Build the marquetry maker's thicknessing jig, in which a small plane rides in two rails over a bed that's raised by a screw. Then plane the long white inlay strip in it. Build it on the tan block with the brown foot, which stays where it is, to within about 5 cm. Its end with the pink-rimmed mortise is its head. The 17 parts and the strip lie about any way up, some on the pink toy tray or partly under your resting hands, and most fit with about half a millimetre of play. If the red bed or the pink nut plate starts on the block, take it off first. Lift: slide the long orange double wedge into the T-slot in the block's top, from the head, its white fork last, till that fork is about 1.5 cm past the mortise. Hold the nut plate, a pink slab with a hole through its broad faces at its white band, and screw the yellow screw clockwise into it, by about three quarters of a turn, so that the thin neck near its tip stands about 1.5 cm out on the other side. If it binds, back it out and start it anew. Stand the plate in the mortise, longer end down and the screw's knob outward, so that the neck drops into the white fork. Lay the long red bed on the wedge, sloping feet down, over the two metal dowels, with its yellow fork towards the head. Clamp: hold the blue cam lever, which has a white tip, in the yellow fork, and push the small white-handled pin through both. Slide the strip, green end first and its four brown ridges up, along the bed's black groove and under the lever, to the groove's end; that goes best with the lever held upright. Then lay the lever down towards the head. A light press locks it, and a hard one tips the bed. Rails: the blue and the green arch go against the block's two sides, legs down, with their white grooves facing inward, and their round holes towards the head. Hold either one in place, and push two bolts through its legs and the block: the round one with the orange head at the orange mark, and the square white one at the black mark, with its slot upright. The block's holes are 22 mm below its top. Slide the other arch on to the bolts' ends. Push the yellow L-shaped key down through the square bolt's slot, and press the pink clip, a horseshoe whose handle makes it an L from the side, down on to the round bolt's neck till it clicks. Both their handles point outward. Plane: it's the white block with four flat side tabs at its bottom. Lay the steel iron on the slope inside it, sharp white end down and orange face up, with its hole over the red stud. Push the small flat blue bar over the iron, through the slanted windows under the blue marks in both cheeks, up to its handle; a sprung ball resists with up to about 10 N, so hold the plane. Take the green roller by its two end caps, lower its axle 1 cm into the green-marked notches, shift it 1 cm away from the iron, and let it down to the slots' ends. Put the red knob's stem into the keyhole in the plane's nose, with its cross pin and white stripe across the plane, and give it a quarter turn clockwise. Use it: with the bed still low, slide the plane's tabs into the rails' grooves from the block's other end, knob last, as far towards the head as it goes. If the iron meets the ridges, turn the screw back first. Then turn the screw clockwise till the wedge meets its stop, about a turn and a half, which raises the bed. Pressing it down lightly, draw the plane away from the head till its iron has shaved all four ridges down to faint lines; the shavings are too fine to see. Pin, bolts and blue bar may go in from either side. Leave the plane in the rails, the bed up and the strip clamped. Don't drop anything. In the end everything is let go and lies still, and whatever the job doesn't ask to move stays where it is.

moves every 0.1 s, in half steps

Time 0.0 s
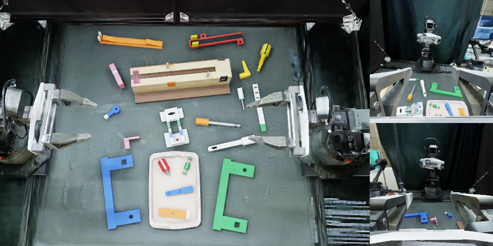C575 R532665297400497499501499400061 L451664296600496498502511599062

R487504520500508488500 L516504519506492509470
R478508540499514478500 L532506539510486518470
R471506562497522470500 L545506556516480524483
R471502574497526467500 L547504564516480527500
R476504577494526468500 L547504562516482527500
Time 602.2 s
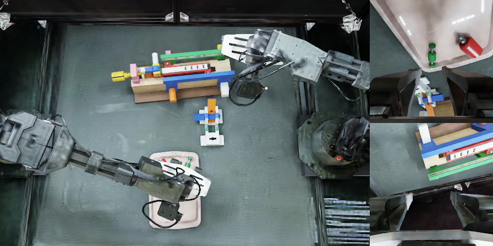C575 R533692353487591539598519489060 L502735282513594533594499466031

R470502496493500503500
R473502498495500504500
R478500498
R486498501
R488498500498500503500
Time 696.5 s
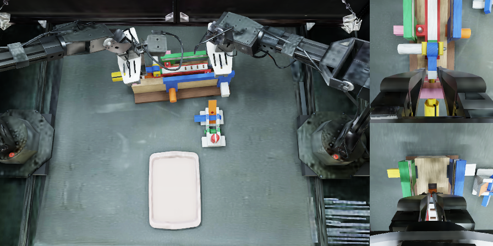C575 R519722355500600500490500599001 L470719349534594505487499599014

L498500499500500500484
L498500499500500500489
L498500499500500500489
L498500499500500500489
R498500499500500500496 L498498499499500509490
R498502499 L498498499498500518490
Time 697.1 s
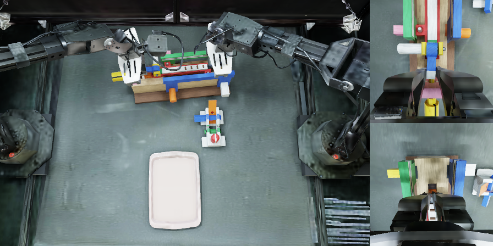C575 R519722355500600500490500599000 L470719349531595505487499599012

L501496498498500522490
L498496499497500524490
L501494498496500526490
L501494498496500526490
L501496498496500526490
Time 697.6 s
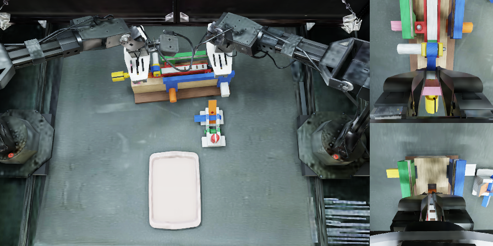C575 R519722355500600500490500599000 L470718349514599502488500599012

L501494498498500527490
R498500499 L501494498499500525490
R496500500 L501494498499500525490
R492500498 L501494498497498524490
R489500498 L503494499498498522490
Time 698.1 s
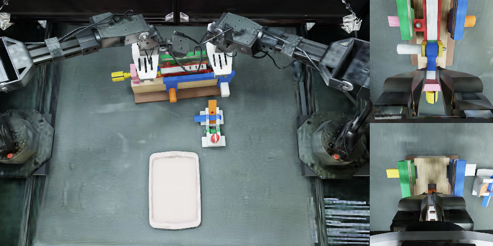C575 R519722355500600500490500599000 L470716349496600500488499599012

R488500497 L501496498499500513490
R485500498 L500498500500500507490
R482500498
R479500496
R478500498
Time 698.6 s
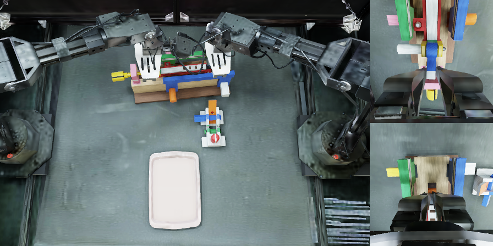C575 R518722355501600500490500599000 L470716349492600500488499599012

R478500498
R480502497
R480502497
R480500497
R482502496
R482502496
R482502496
R483502497
R483502497
R483502497
R483502497
R483502497
R482502496
R482502496
R482502496
R483502497
R488502497
R492500498
R497500498
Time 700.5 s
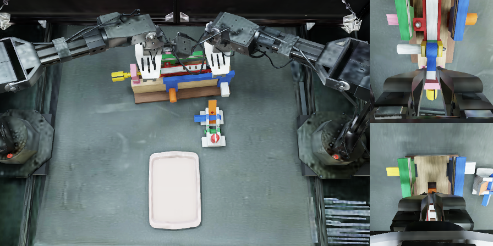C575 R518722355502600500490500600000 L470716349491600500488499599012

R503500499
R501498498
R499498497
R495498497
R491498499
R488496497
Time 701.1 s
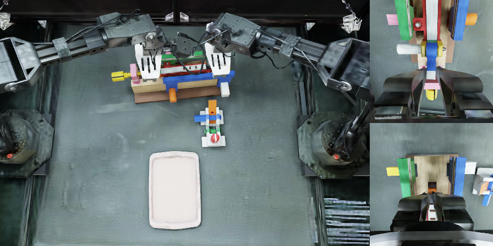C575 R518722355501600501490500599000 L470716349491600500488499599012

R488498497
R483498497
R482498496
R482498496
R483498497
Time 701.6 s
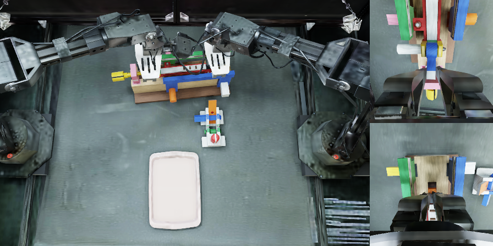C575 R518722355502600500490500600000 L470716349491600500488499599012

R483500497
R483500497
R483498497
R483498497
R483498497
R483498497
R483498497
R483500497
R483498497
R483500497
R483500497
R483498497
R483498497
R492498498
R501498498
R503492499500498507500
R507488500498500511500
R498486499498500515500
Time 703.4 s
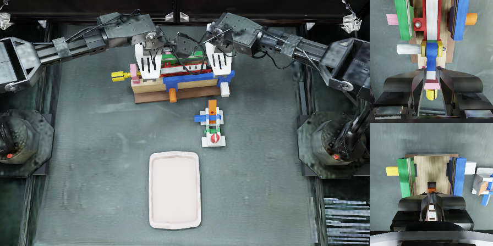C575 R518722355498600500489500599000 L470716349491600500488499599012

R488484500497500520500
R479482499499500525500
R473482498498502527500
R478484498498502518500
R484486499499502513500
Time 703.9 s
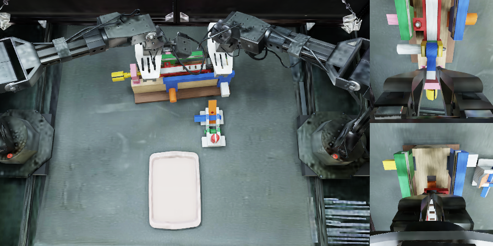C575 R516722355487599497490501599000 L470716349491600500488499599012

R479486499499500516500
R479488499501500514500
R480490497503500511500
R482494498502500508500
R480496497502500508500
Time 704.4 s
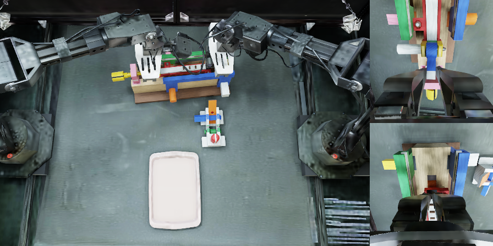C575 R516722355483599497490501600000 L470716349491600500488499599012

R480498497502500508500
R480502497500498507500
R479504496500498507500
R479506496500498507500
R479506496501500506500
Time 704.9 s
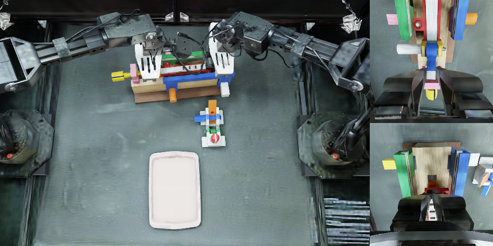C575 R516722355483598497490501599000 L470716349491600500488499599012

R479506496
R479506496
R479506496
R479506496
R479506496
R479506496
R479506496
R479506496
R479506496
R479506496
R479506496
R479506496
R479506496 L500500500501500491490
R479506496 L498506499502500482490
R479506496 L497506501502500478490
R479506496 L497506501501500475490
R479506496 L497506501501500475490
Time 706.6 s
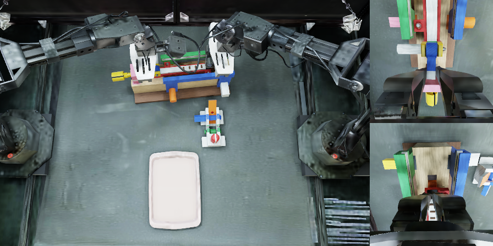C575 R516722355483598497490501599000 L470717349504600502488499599012

R479506496 L499506502504500474490
R479506496 L498506499503500476490
R479506496 L498508499503500476490
R479506496 L500508500502500478490
R479506496 L500508500501500479490
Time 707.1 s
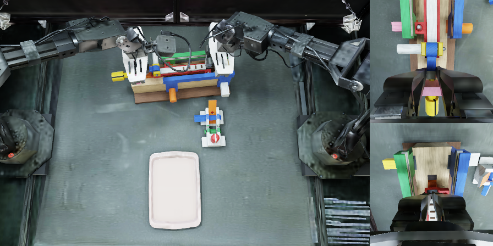C575 R516722355483598497490501599000 L470718349521598504488499599012

R479506496 L500506500501498484490
R479506496 L500504500501498487490
R479506496 L501504498500500488490
R479506496 L500504500501500491490
R479506496 L500504500501500491490
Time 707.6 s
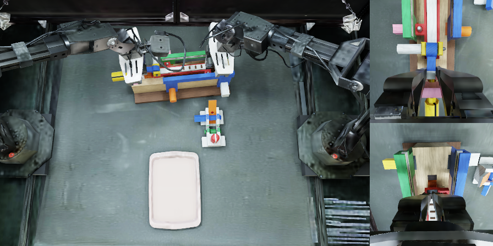C575 R516722355483598497490501599000 L470719349529595505488499599012

R479506496 L500504500501500491490
R479506496 L500504500500500488490
R479506496 L500502500500500488490
R479506496 L500504500499498490490
R479506496 L500502500501498491490
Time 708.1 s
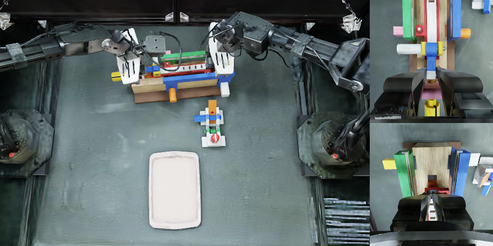C575 R516722355483598497490501599000 L470719349536593505488499599012

R479506496 L501502498500500493490
R479506496
R479506496
R479506496
R479506496
R479506496
R479506496
R479506496
R482506496
R482506496
R479504496
R482506496
R482506496
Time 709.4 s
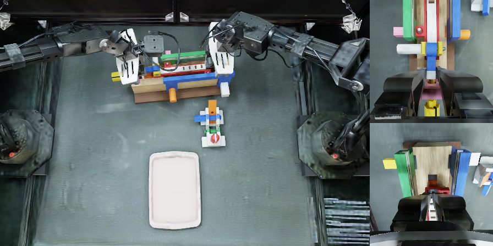C575 R515721355482598498490500599000 L470720349538592505488499599012

R482506496
R482506496
R482508496
R484508492
R484506492
R486506492
R486506492
R485506493
R485506493
R485506493
R485506493
R485506493
R485506493
R485506491 L500502500501500498490
